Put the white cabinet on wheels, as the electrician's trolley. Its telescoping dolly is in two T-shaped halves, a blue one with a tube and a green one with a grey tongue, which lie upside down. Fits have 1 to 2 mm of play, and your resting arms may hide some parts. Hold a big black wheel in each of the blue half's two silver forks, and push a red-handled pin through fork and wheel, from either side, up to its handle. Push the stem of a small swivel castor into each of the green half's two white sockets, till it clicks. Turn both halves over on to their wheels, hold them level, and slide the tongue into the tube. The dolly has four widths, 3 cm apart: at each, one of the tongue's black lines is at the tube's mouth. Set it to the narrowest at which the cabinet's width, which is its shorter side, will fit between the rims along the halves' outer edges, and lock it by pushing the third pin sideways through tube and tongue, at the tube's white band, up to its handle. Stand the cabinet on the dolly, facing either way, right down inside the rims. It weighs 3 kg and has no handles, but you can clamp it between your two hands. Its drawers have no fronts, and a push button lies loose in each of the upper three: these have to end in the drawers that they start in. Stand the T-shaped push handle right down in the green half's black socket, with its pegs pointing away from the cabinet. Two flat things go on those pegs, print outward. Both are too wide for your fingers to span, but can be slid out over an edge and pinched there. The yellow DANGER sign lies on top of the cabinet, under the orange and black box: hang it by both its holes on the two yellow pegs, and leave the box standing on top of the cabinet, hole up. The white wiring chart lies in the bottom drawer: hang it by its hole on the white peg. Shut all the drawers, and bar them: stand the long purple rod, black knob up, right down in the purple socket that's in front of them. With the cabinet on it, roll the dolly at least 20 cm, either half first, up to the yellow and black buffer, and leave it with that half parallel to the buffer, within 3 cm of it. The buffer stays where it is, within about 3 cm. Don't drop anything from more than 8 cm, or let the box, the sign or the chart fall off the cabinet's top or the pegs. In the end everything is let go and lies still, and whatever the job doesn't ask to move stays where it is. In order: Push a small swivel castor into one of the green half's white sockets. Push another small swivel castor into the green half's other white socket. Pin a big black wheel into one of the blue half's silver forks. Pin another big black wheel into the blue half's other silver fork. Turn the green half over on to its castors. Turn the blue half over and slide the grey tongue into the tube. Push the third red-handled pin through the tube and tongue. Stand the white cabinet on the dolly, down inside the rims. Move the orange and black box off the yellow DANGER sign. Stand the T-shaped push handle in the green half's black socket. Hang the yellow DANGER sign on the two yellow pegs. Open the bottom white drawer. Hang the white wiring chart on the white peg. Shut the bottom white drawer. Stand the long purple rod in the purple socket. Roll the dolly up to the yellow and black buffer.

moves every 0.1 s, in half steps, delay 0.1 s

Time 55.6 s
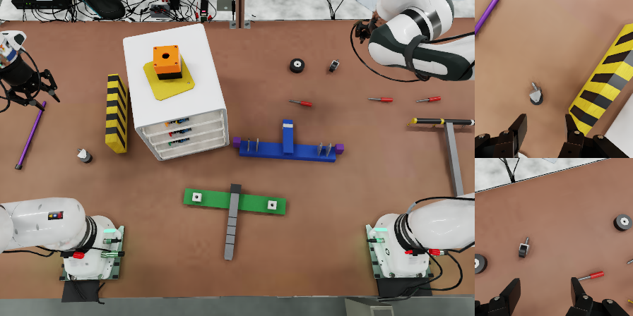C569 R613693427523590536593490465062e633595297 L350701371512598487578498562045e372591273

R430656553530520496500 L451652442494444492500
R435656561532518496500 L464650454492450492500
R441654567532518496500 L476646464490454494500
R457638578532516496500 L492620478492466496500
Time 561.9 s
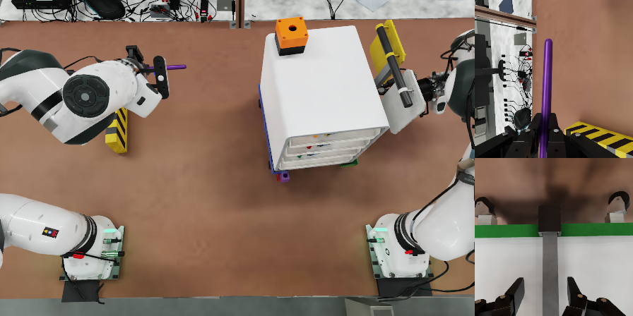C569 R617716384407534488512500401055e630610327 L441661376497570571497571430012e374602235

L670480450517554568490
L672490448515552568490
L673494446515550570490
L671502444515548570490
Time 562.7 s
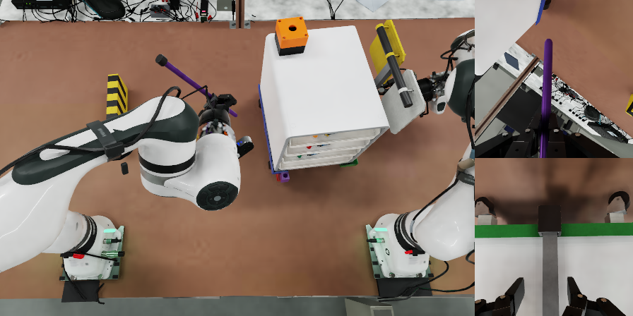C569 R617716384407534488512500401055e630610327 L488663353490550586420547463012e388596250

L606518471498522532490
L590514485498516522490
L608528467500520530490
L598538467494516522490e586552697
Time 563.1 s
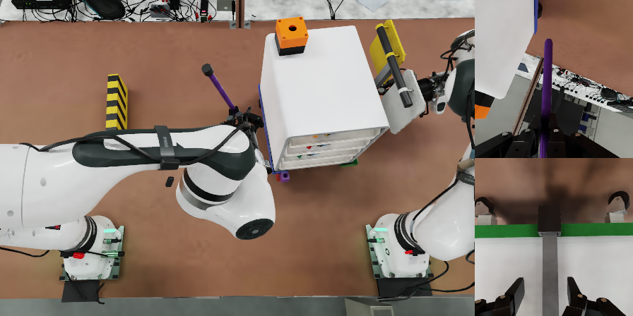C569 R617716384407534488512500401055e630610327 L501663346489542590407529475012e397595275

L619570443494518530490e631582651
L633580427500520540490
L643582411506518538490
L647586399506514530490
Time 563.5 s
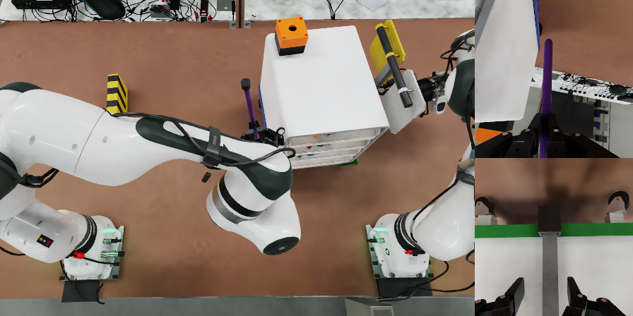C569 R617716384407534488512500401055e630610327 L515673338490543590402512483012e412604297

L643598401504508518490
L637604409502504508490
L617600433
L598594453
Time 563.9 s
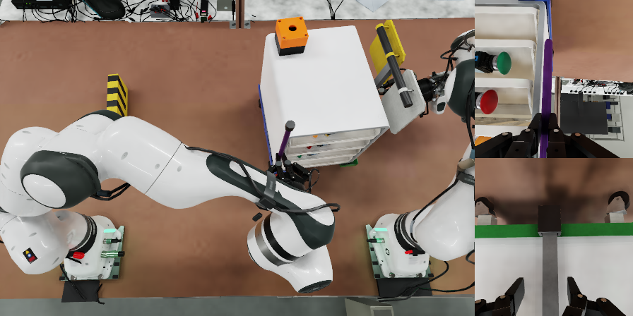C569 R617716384407534488512500401055e630610327 L533689322490541591401502489012e434621297

L568574489
L548554514
L530528528506500496490e520530494
L522508530506500496490e508512496
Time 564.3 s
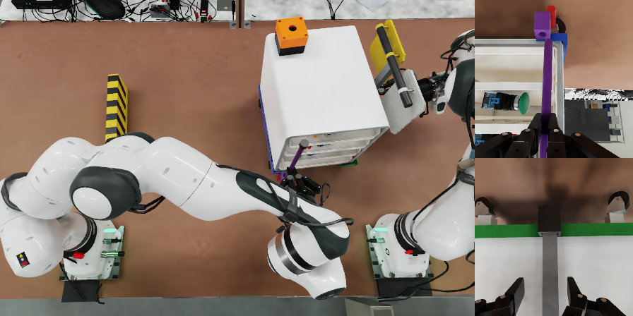C569 R617716384407534488512500401055e630610327 L541704319488542590401499487012e445634294

L522496522506504494490
L522492512506506494490
L520490502506506494490
L520488498506506494490
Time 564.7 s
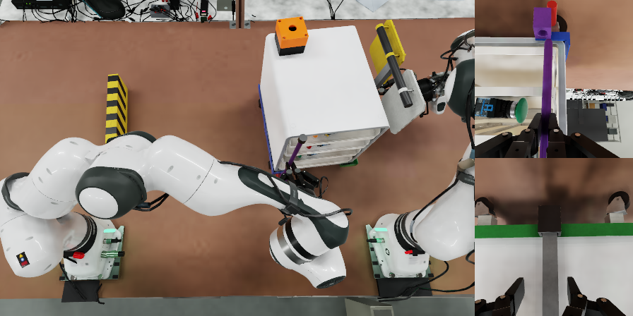C569 R617716384407534488512500401055e630610327 L541706324486541590401499485012e445636295

L520488496504506494490
L520488496504506494490
L520488496504506494490
L520488496504506494490
L518486498506506494490
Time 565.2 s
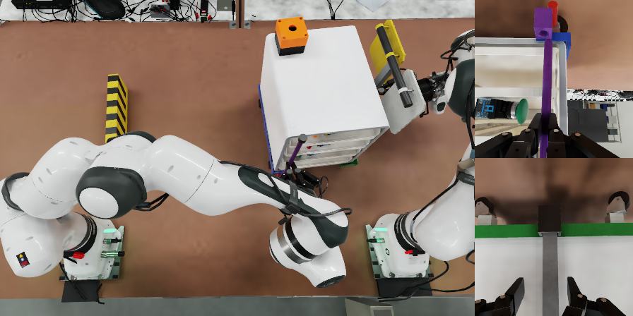C569 R617716384407534488512500401055e630610327 L542706324487541590401500486012e445636295

L512488498506504496490
L508490496
L504492498
L500494500
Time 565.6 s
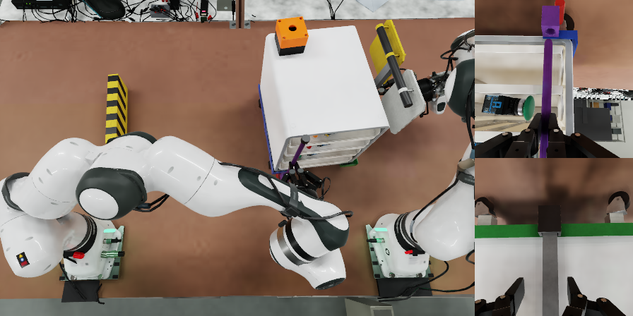C569 R617716384407534488512500401055e630610327 L544705324490540591401501488012e445636295

L498496502
L498498502
hold
hold
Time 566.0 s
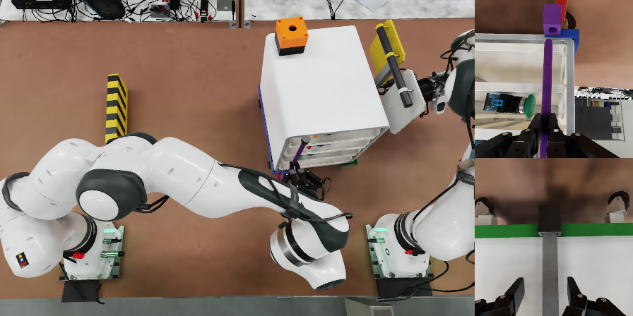C569 R617716384407534488512500401055e630610327 L544705324490539591401502488012e446636294

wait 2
L496506500
L494510500
L494514500
L492518500
L492524500
L492526500
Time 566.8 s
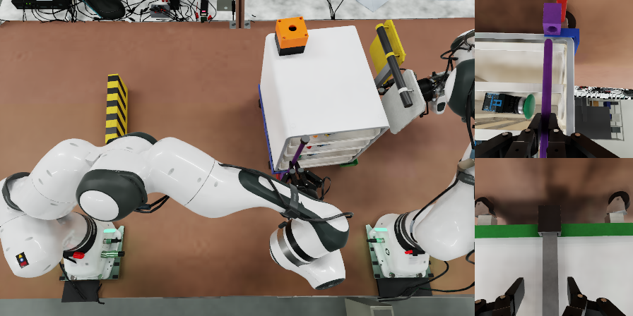C569 R617716384407534488512500401055e630610327 L544705324490539592401503488012e446636294

L494522498
L496520498
L496518496
L498516496
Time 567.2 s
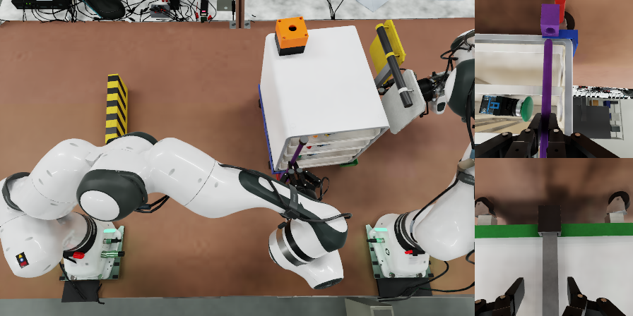C569 R617716384407534488512500401055e630610327 L543706325490538592401502488012e446636294

L498516496
L498516498
L498512500
L498510502
L498506502
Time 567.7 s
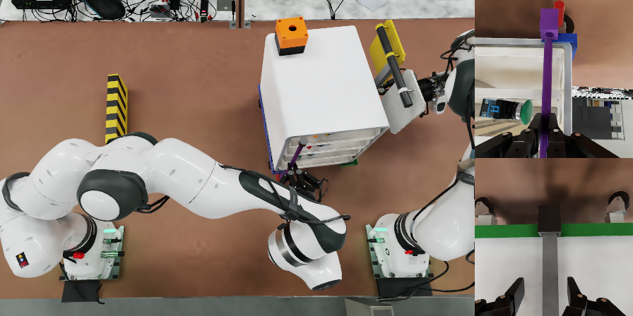C569 R617716384407534488512500401055e630610327 L543708324490538592401502488012e446636294

L498504502
hold
hold
hold
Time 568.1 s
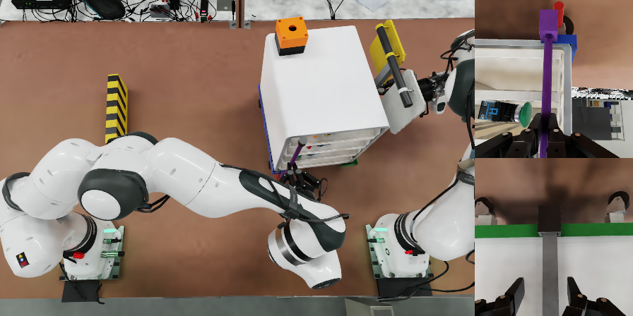C569 R617716384407534488512500401055e630610327 L543708324490539592401502488012e446636295

hold
hold
L500506498
L500512500
